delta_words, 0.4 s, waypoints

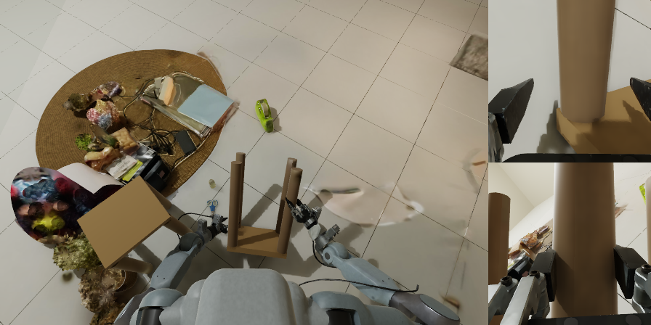R 203 1108 324, -54 12 83, 74 53 41, 43. L -71 1379 277, 62 62 48, 78 -46 -41, 85. Camera 1458, -1 91 41, 100 1 0

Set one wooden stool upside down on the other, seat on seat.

R right 0 close 43 L right 28 down 27 away 21 tipaway 0 close 4
